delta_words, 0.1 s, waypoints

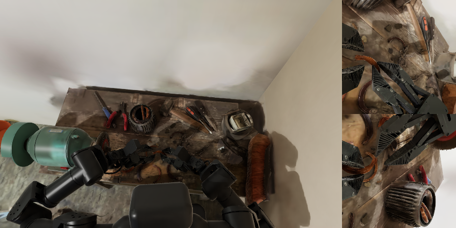R -43 1079 287, -69 58 43, 53 -1 85, 12. L -97 1062 285, 64 70 33, 45 1 -89, 26. Camera 1154, 0 91 42, 100 0 0

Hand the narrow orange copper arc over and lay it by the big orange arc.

R away 1 tipaway 0 close 12 L right 6 down 17 away 2 tipaway 0 open 1
